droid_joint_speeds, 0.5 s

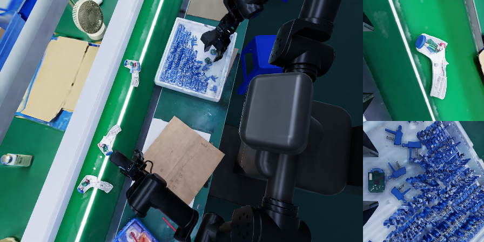R joints -6 -110 57 -124 -55 14 13, 240 -418 95, 21 27 -94, 79 -62 0, 62. L joints -11 21 -16 -109 28 76 3, 479 172 47, 54 -22 -82, -38 -93 0, 82. Camera 240 143 1005, 6 -22 -97, -96 -26 0

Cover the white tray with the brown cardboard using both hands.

[-0.02, -0.07, 0.24, -0.01, -0.21, -0.34, 0.02, 0.46, 0.04, 0.01, -0.10, 0.20, -0.06, -0.26, -0.04, 0.22]
